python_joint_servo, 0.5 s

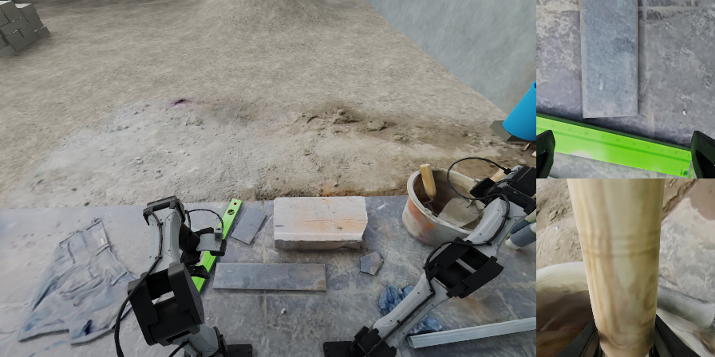R joints -53 141 146 -44 -13 6, 423 -696 224, 64 -46 -62, -71 -67 -23, 33. L joints 19 96 81 -90 19 114, 241 234 156, -14 -39 -91, -99 6 13, 98. Camera -46 44 868, 66 0 -75, -2 -100 -2
right.servo_j([-0.925, 2.461, 2.543, -0.773, -0.231, 0.113])
right.gripper.move(0.033)
left.servo_j([0.339, 1.680, 1.406, -1.576, 0.325, 1.997])
left.gripper.move(0.098)

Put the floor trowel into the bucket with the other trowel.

right.servo_j([-0.913, 2.419, 2.338, -0.651, -0.244, 0.061])
right.gripper.move(0.000)
